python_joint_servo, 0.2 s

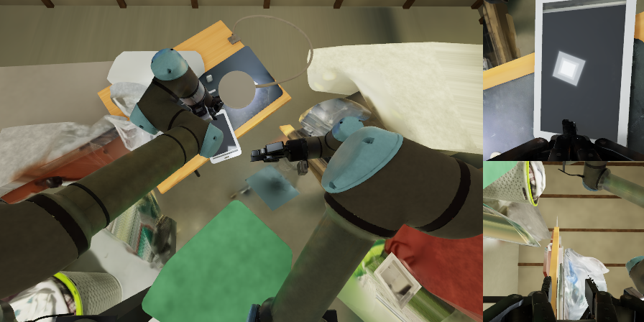R joints 64 -36 90 -55 -34 -88, 542 -174 19, -13 99 0, 0 0 100, 41. L joints 57 -47 83 -139 -99 -54, 687 -31 30, 9 -24 -97, -34 90 -26, 0. Camera 278 -112 779, 31 -2 -95, -2 -100 2
right.servo_j([1.111, -0.631, 1.564, -0.960, -0.585, -1.541])
right.gripper.move(0.041)
left.servo_j([0.994, -0.822, 1.450, -2.428, -1.729, -0.938])
left.gripper.move(0.000)

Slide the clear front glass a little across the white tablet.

left.servo_j([0.986, -0.831, 1.471, -2.438, -1.726, -0.946])
